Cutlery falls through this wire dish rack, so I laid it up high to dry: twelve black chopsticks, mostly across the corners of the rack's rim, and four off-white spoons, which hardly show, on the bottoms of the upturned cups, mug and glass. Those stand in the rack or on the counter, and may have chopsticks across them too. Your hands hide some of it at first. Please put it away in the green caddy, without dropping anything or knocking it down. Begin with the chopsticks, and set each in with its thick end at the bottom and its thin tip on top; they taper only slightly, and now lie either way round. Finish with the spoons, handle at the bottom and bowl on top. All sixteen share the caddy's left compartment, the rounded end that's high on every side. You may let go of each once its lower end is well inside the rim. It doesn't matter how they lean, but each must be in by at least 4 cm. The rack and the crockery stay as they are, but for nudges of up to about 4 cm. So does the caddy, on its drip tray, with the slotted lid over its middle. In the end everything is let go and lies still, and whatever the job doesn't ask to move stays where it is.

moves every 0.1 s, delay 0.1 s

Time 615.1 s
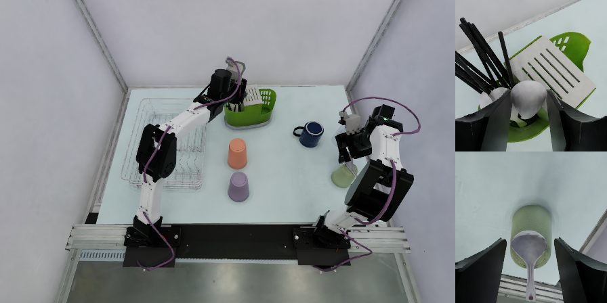C560 R611713364488594533595501532057 L511691431549536579586494449039

L500498500
L500497500
L500498500
R501500500500500500460 L500497500501500500519
R500500500500500500460 L500497500501500500519
R500500500500500500460 L500497500501500500518
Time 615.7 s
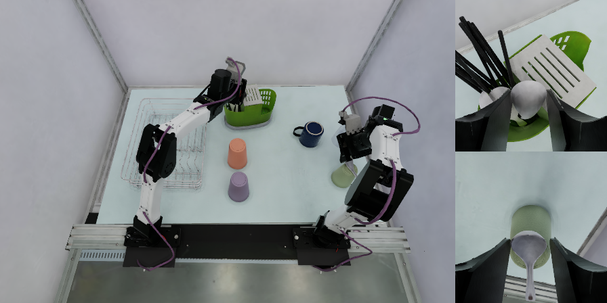C560 R611713365488594533595501532042 L511691431549537579586494449046

R500500499500500500463 L500497500
R500500499500500500463 L500497500
R500500500500500500463 L500498500
L500498500
R500497500501500499490 L499496499
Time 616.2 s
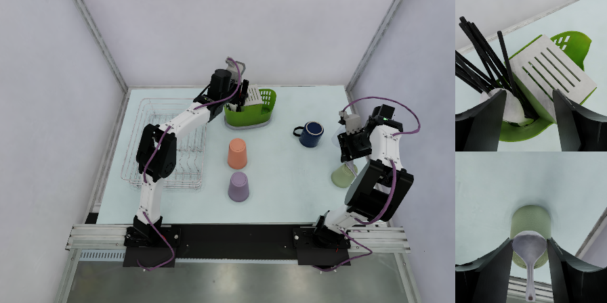C560 R611713365488594533595501532039 L511691431549537579586495449056

R500495500502500499490 L498495498
R502479500508502495490 L493487491
R504463501514504492490 L487480485
R498436505526507487490 L469466485503496499500
R492418508534510484490 L452452489505493498500
R475408516543510487490 L436453506506489498500
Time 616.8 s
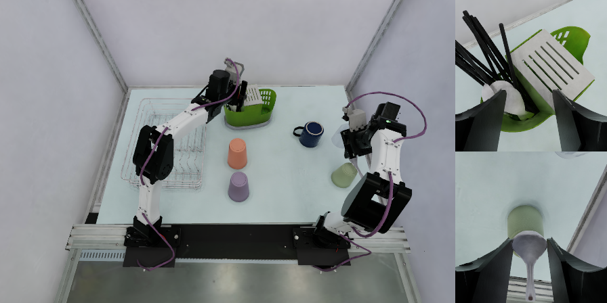C560 R611701365498588547595487528039 L508689428549537579586495450056

R464408521547509491490 L421463524506485499500
R454418531548506500490 L414488532503484501500
R450427538547504508490 L417507532500486502500
R447434546545502516490 L430515524499490502500
R446436550544500521490 L440519518500492502500
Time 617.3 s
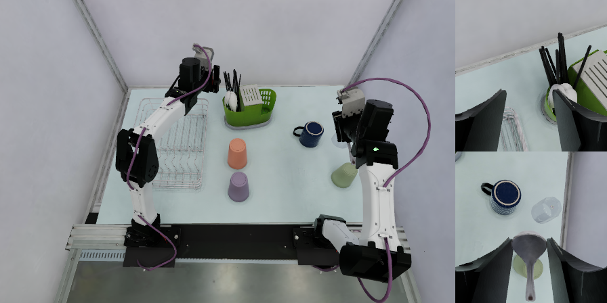C560 R592667373504546588594468513039 L480677437533530589594497466056

R442434549543498526490 L456521512500495501500
R440432546543497530490 L467520510500497500500
R437435543541496533490 L480514507
R436441540539496535490 L487510506
R434453540534495533490 L493510504
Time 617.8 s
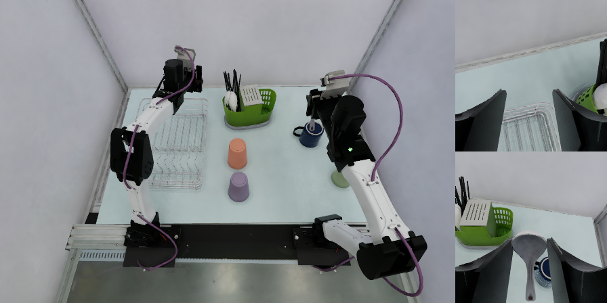C560 R564648390487503599599491513039 L464682441524531592597499475056

R433461540530495530490 L496511502
R433477542525496524490 L497512501
R433488543521497519490 L497513501
R436496542518499513490 L496513501
R439499540516500510490 L496512501
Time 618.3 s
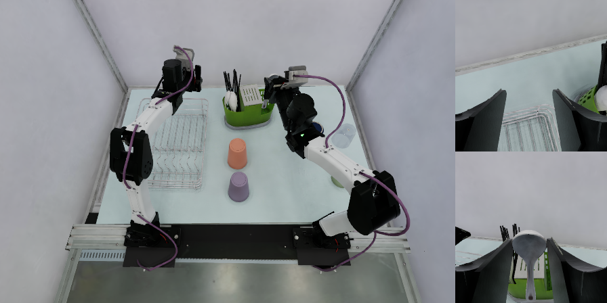C560 R532649408479478595596512524039 L463682442525530592597499474056

R450506532513501506490 L496511501
R459514527510502503490 L498509501
R475516519507502501490 L500506501
R485514514505503500490 L501505501
R496506508504503500490 L501503500
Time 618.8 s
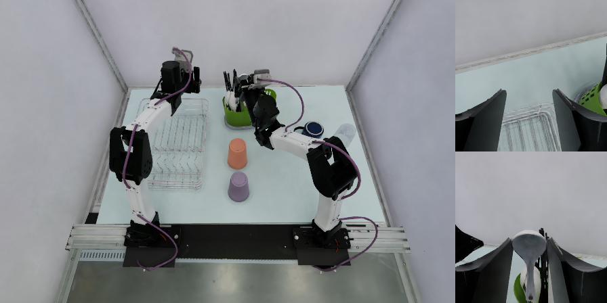C560 R511662421476473593595513528039 L462684442526531592596498474056

R500498504505503501490
R502492501505502501490
R502491501505502501490
R501492501504501501490
R501493501504501500490
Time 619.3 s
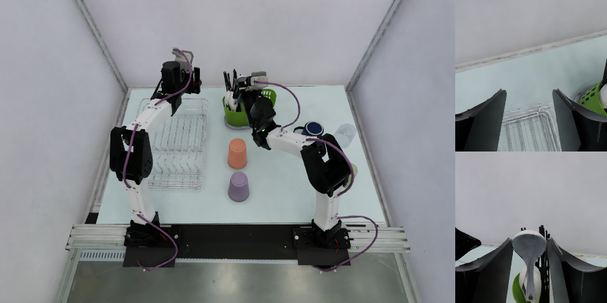C560 R510664423477472593595512527039 L462685442526531591596498473056

R501494501503501500490
R501495501503501500490
R501496500
R501497500
hold
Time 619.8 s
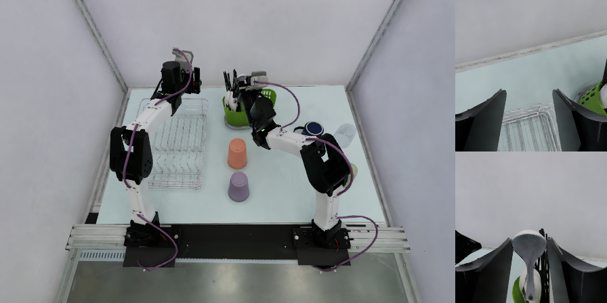C560 R510663423478470593596512527039 L462685442526531591596498473056

hold
hold
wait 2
R503512503498501499490
R506522506496502497490
R504533509494502496490
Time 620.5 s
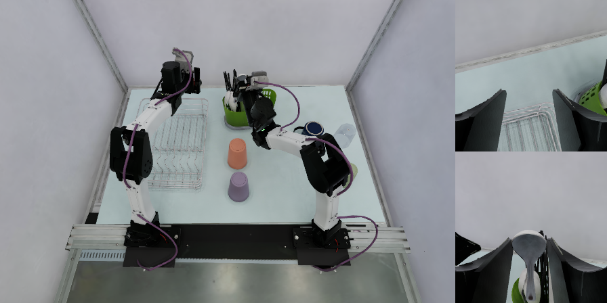C560 R510663423478469593596512526039 L462685442526531591596498473056

R502541510492501495490
R499548510491501494490
R499553510491501494490
R500552509491501494490
R501549508491501494490
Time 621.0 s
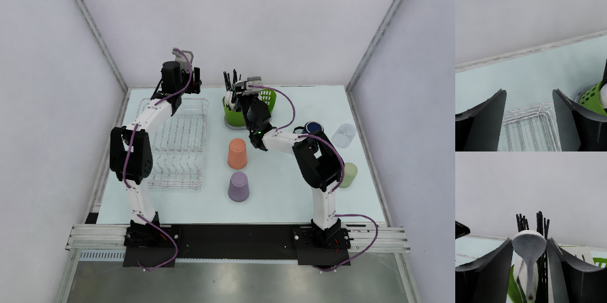C560 R508676426477477595596509525039 L462685442526531591596498473056

R503536505493501495490
R504527503495501497490
R505519501496501497490
R505516501497501498490
R506513500497501498490
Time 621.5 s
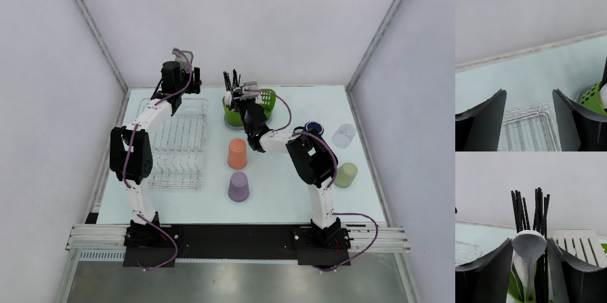C560 R507685428476483596597506525039 L462685442526531591596498473056

R506512500497501498490
R506512500497501498490
R506512500497501498490
R505512500497501498490
R505510500497501498490
R505507501
R504505501
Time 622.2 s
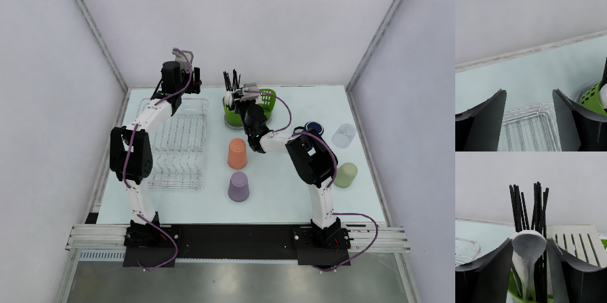C560 R507687427477485596597506525039 L462685442526531591596498473056

R503503501
R501502500
hold
hold
hold
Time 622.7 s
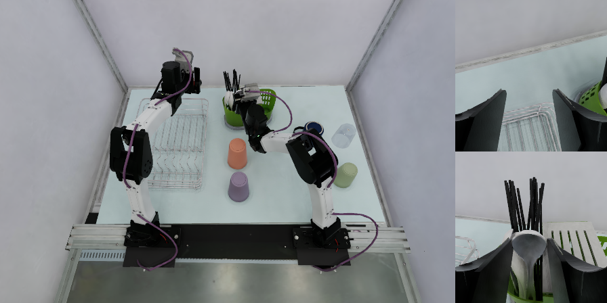C560 R509689428477486596597505524039 L462685442526531591596498473056

R499498500
R499498500
R499498500
R499498500
R499498499
R499498500
R499498500501500501520
R499498500501500501520
R499498500501500501519
R499498500
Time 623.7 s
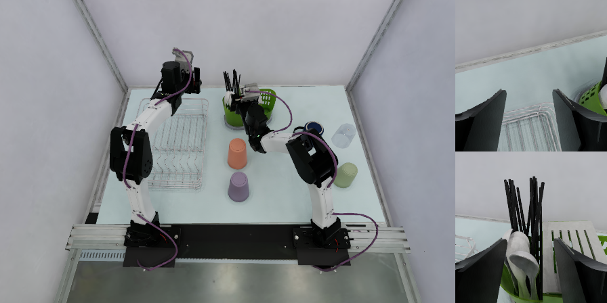C560 R509689428477487596597505524056 L462685442526531591596498473056

R499498500
R499498500
R499498500
R500498498
R500498496500500500500
R506504486495501498500
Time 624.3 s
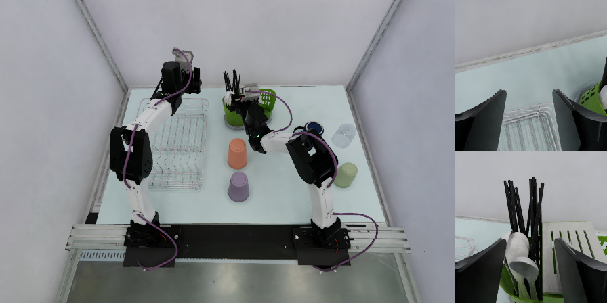C560 R509689428477486596597505523057 L462685442526531591596498473056

R512510475490502495500
R522499458484505495500
R526481445480508496500
R532481434475510497500
R538490429472512498500
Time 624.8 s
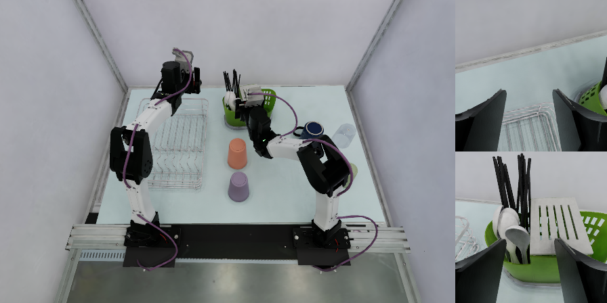C560 R514691419481499598598502519057 L462685442526531591596498473056

R546518424467513496500
R552543422463513494500
R552553421464512492500
R552550421467511492500
R547538428473509494500
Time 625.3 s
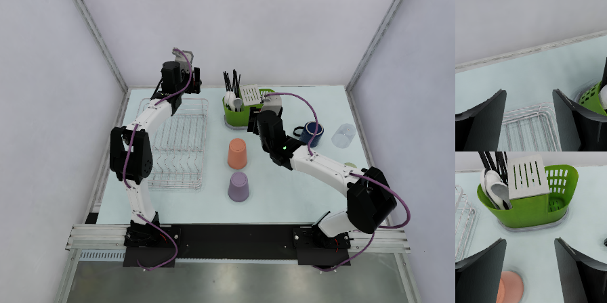C560 R529685391493529596600507505057 L462685442526531591596498473056

R543530435478508495500
R535525449483507496500
R529523459486506496500
R521520471489504495500
R517517478492504496500
